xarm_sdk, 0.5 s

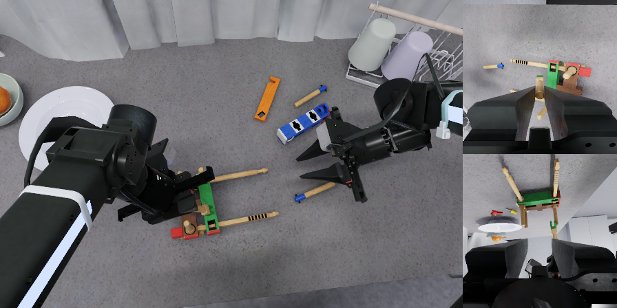R 323 -185 177, 10 85 -52, -98 18 9, 32. L 309 28 174, -15 -42 -90, 1 91 -42, 11. Camera 157 6 756, 36 -11 -92, -29 -96 1
right.set_servo_cartesian([323.3, -184.6, 176.8, 169.9, 57.8, -108.9])
right.set_gripper_position(305)
left.set_servo_cartesian([308.6, 28.3, 174.4, -154.7, -7.8, 175.8])
left.set_gripper_position(107)

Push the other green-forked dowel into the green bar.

right.set_servo_cartesian([321.1, -184.7, 177.2, 168.8, 57.2, -109.4])
right.set_gripper_position(309)
left.set_servo_cartesian([300.0, 10.7, 147.7, -171.7, -10.1, 177.1])
left.set_gripper_position(0)
